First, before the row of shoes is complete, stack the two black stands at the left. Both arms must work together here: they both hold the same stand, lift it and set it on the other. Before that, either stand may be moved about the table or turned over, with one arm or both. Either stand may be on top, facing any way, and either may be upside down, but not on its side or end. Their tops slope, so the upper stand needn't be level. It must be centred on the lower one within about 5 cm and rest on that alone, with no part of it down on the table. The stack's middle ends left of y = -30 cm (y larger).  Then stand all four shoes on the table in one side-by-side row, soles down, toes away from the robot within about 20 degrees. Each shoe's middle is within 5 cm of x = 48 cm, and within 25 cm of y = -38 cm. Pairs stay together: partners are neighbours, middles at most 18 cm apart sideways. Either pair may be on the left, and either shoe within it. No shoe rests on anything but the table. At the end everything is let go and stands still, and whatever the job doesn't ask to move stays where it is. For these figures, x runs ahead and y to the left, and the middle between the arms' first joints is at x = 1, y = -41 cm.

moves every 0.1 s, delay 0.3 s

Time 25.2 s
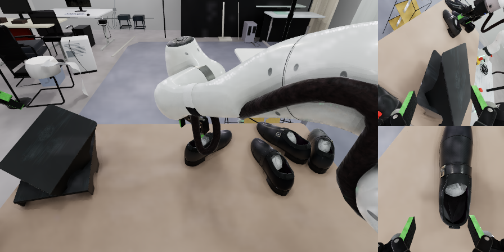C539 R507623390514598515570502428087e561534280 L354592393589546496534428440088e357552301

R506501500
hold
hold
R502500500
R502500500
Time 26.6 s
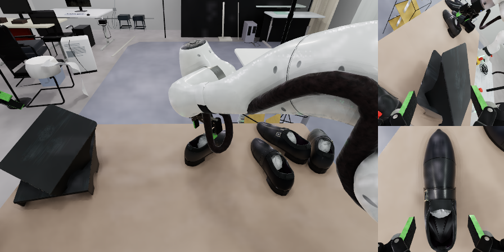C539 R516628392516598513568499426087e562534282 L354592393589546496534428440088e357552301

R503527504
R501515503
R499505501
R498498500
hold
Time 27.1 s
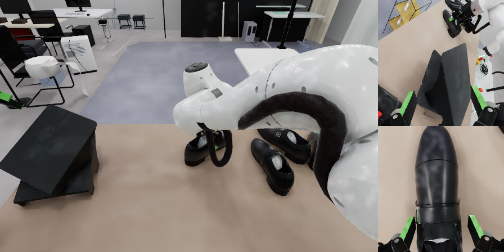C539 R518642394517598513566499425087e559537284 L354592393589546496534428440088e357552301

hold
hold
R500500500500500500460
R500500501500500500460
R500500501500500500460
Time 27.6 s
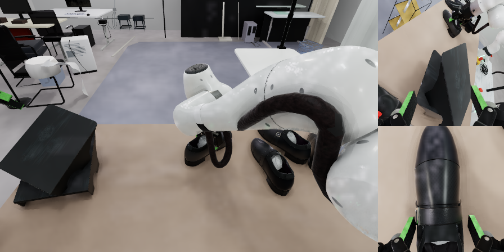C539 R518642394516598513566499425087e559538284 L354592393589546496534428440088e357552301

R501502499500500500460
R501486499500500500460
R501469499500500500460
R500457500500500500460
R500458501
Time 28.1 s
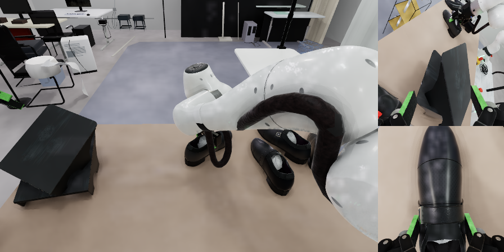C539 R517641394516598513566500425073e560537284 L354592393589546496534428440088e357552301

R500480501
R499494501
hold
R499496503
R499496503
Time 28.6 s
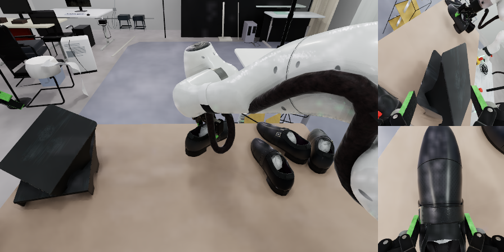C539 R518628393516598512566499425073e563534282 L354592393589546496534428440088e357552301

R499496502
R500497501
hold
hold
hold
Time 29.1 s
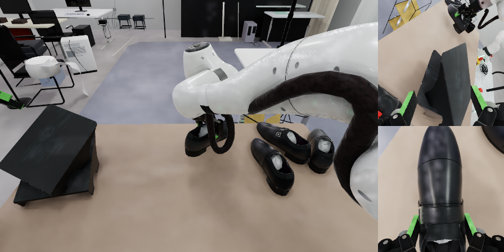C539 R518627394516598513566499425073e563534282 L354592393589546496534428440088e357552301

hold
R488500492500493500490
R476500483500487500490
R463500473501481500490
R460499470501477500490
R458499469500476501490
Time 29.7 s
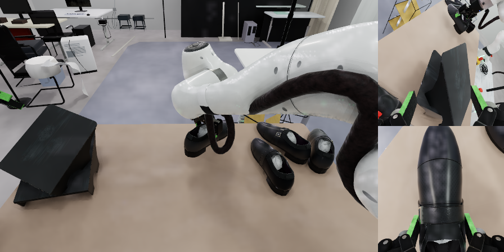C539 R512627391514598515573499432073e563533281 L354592393589546496534428440088e357552301

R459500469499476500490
R459501471500477500490
R458502470500477500490
R462505472500478500490
R466508475500480500490
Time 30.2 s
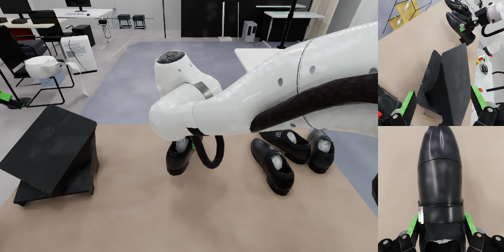C539 R490627374507598520596499470073e563531275 L354592393589546496534428440088e357552301

R478515486500487500490
R488521493500494500490
R497525500
R498526500
R499521500
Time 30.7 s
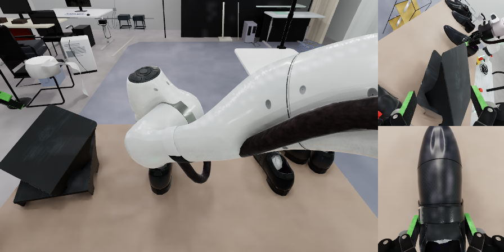C539 R475632363501598521600499499073e560532273 L354592393589546496534428440088e357552301

R499514501
R499505500
hold
hold
hold
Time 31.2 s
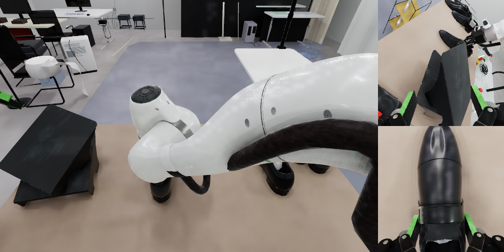C539 R475641363501598521600499500073e557535274 L354592393589546496534428440088e357552301

R500501500500500500514
R500500501500499500514
R500485497500500500514
R501471493500500500508
R504456489
R506452488
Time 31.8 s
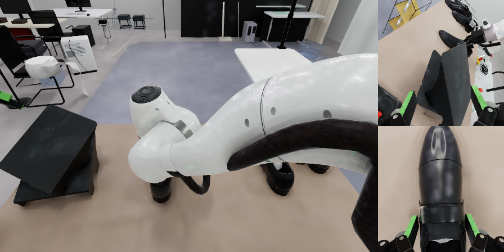C539 R474640363500598521600500500087e559533274 L354592393589546496534428440088e357552301

R517464492
R525476495
R543493500500499499500
R553499502
R562503503500498501500
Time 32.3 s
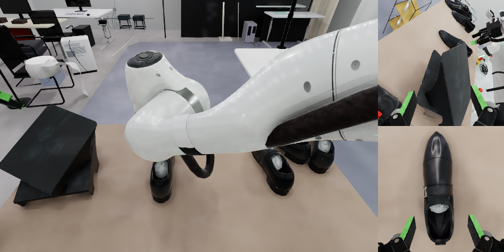C539 R480619359500598521600500500087e571526270 L354592393589546496534428440088e357552301

R563504503500497501500
R564504502
R564504503500498500500
R563503503
R563504503500498500500
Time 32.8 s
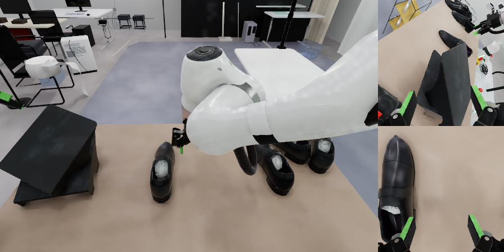C539 R511619361499598520600500503087e592518267 L354592393589546496534428440088e357552301

R562504503501497500500
R563504503
R563504503500498500500
R563505503
R560507503
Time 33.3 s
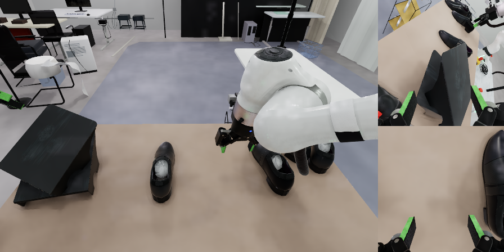C539 R544620364498598521600500506087e614516261 L354592393589546496534428440088e357552301

R559508503500498500500
R544507502
R533507502
R513505500
R503503500
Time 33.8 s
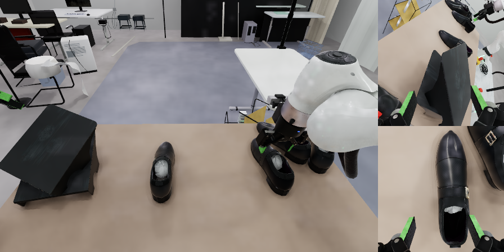C539 R575622366497598520600501509087e628518254 L354592393589546496534428440088e357552301

R498500499
hold
hold
hold
R499514500
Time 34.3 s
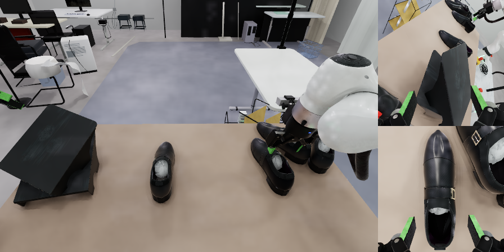C539 R578623366497598520600501509087e629519253 L354592393589546496534428440088e357552301

R498526502500500498500
R497535506
R497534508
R498529507
R499526506
R498513504
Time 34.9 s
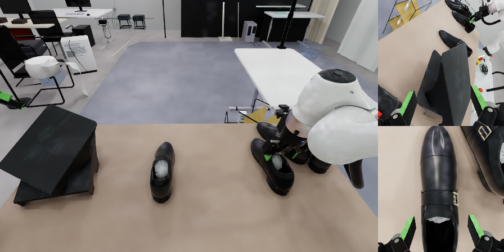C539 R578635367500598520600498509087e623517258 L354592393589546496534428440088e357552301

R499504502
R500498501
hold
hold
hold
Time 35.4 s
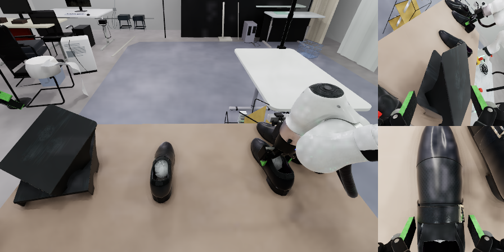C539 R577642369499598520600499509087e616517263 L354592393589546496534428440088e357552301

R500500500500500500460
R500500500500500500460
R500500500500500500460
R500500500500500500460
R501484500500500500460
R501468500500500500460
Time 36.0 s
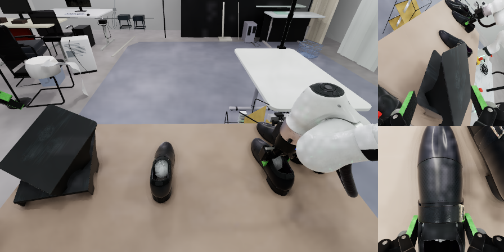C539 R577642369499598520600499509073e618517262 L354592393589546496534428440088e357552301

R500457501501500500460
R500461500
R499482500
R499494500
R499500501
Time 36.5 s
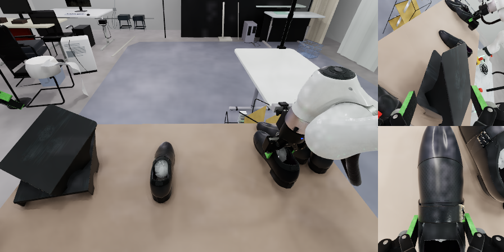C539 R578628369499598520600499509073e623517257 L354592393589546496534428440088e357552301

R499498502
R499497503
R499498502
hold
hold
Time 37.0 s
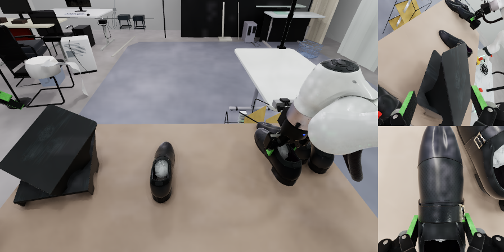C539 R578627368499598520600499509073e625517256 L354592393589546496534428440088e357552301

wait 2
R481500499
R462500497500501500490
R441500496499502500490
R437500497499503500490
R436498497
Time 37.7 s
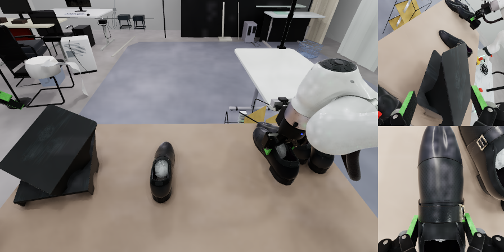C539 R570627368499598521600499509073e621517257 L354592393589546496534428440088e357552301

R437499495499502500490
R438499495499503500490
R438499496
R437499496500502500490
R438498496499503500490
